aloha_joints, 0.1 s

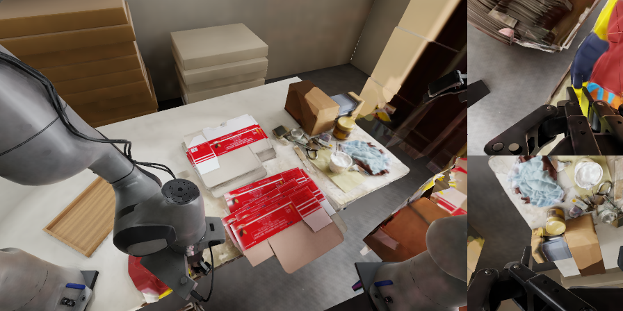R joints -4 -63 -8 -160 -4 126 -10, 347 -532 399, 47 1 -88, -2 100 0, 87. L joints -36 12 -39 -157 -4 161 -39, 56 111 21, -16 6 -98, 55 83 -4, 10. Camera -119 -8 720, 66 -1 -75, -1 -100 0
[-0.635, 0.205, -0.683, -2.737, -0.066, 2.810, -0.689, 0.11, -0.065, -1.103, -0.135, -2.797, -0.065, 2.195, -0.166, 0.99]

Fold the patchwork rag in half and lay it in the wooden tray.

[-0.513, -0.053, -0.827, -2.796, -0.381, 2.629, -0.417, 0.01, -0.065, -1.103, -0.135, -2.797, -0.065, 2.195, -0.166, 0.99]
